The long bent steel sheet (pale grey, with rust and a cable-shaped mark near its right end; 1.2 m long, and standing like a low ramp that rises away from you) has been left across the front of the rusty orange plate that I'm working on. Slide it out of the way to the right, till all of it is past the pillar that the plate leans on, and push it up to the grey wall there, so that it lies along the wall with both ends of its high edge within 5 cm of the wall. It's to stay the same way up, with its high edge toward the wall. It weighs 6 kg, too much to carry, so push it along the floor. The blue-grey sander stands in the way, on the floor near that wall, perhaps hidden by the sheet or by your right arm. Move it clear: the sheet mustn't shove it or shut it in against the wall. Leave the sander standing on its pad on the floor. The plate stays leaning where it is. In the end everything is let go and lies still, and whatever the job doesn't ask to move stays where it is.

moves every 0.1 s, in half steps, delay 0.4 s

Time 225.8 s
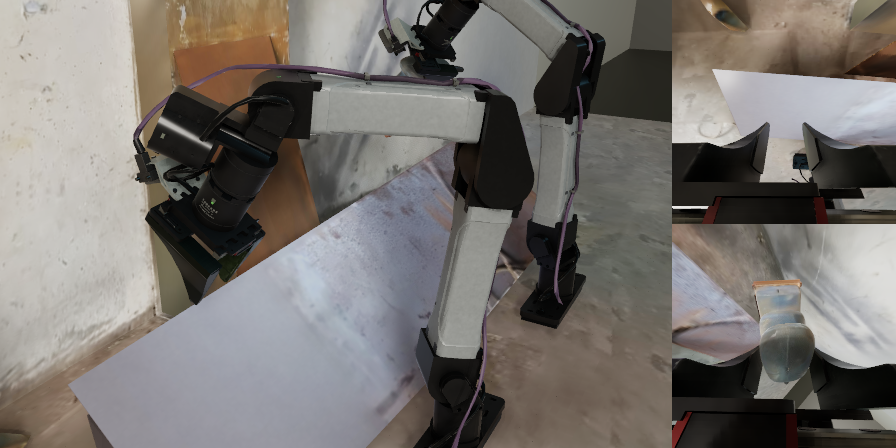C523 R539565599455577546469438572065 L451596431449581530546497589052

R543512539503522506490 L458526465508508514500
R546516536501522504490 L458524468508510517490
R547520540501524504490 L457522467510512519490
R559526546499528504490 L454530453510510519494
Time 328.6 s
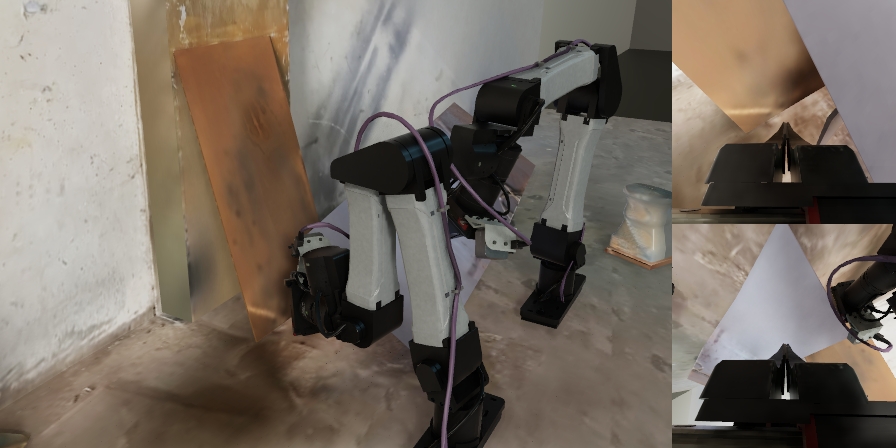C523 R533612499465593512411471464000 L475646506459527587591502542000

L574442585522550514500
L574442582522550514500
L574442582522550514500
L574442585522552514500
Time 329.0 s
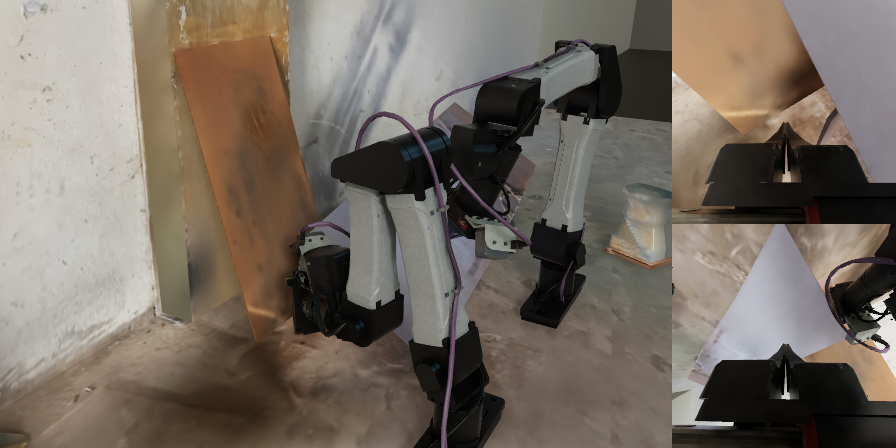C523 R533612499465593512411471464000 L476646507460527588591502541000

L574442585522552514500
L574440585522552514500
L575440583522552514500
L576440585522550514500
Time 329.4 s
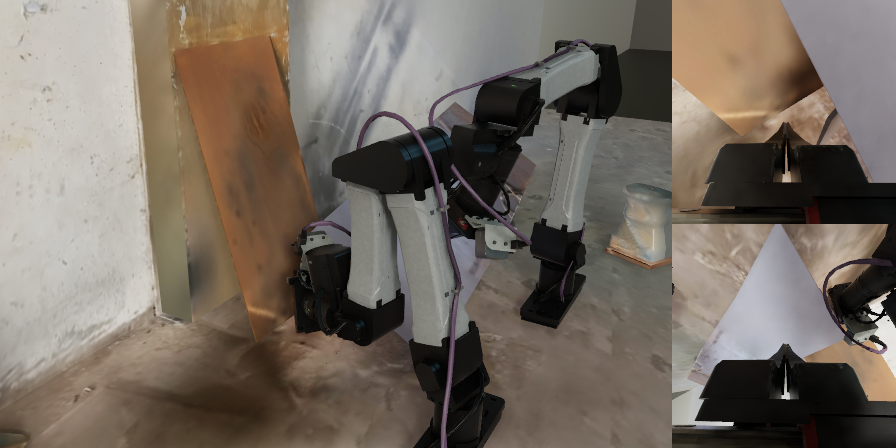C523 R533612499465593512411471464000 L476646508460527588591502541000

L575440586522550514500
L575440586522550514500
L561454569518542510500
L549464556515534507500
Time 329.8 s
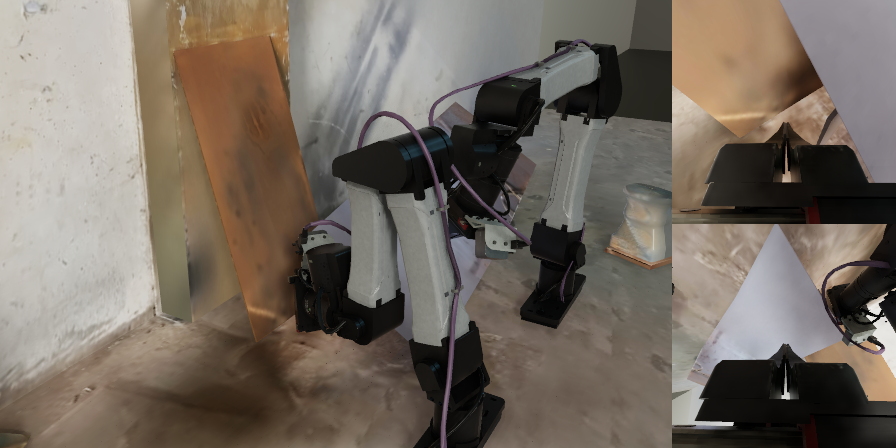C523 R533612499465593512411471464000 L477647509461527588592502540000

L540472547513530504500
L539474546513528504500
L535478539511524503500
L531484534508522500500
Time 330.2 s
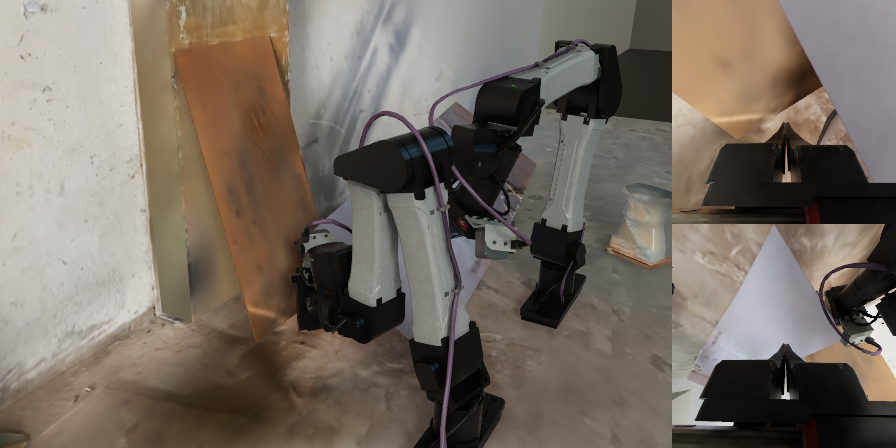C523 R533612499465593512411471464000 L477647510461527588592502540000

L526488530508518500500
L525492526507516499500
L521494522506514497500
L518498519504512496500
L515502516504510496500
L514504512501508496500
L514504512501510496500
L514502512503510497500
L514502512503510497500
L515502513503510497500
L514502512503510497500
L514502512503510497500
L514502512503510497500
L515502513503510497500
L514502512503510497500
L514502512503510497500
L514502512503510497500
L514502512501510496500
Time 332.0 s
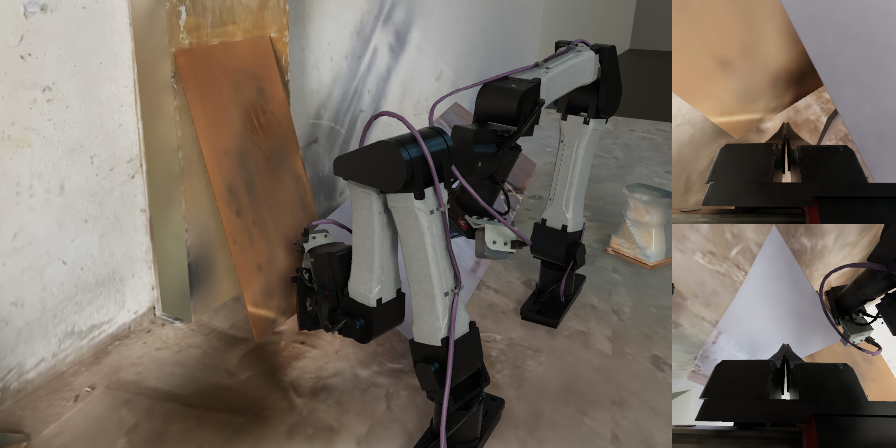C523 R533612499465593512411471464000 L477647510461527588592502540000

L514502512501508496500
L514502512501508496500
L511498492500514497500
L510494470499518496500
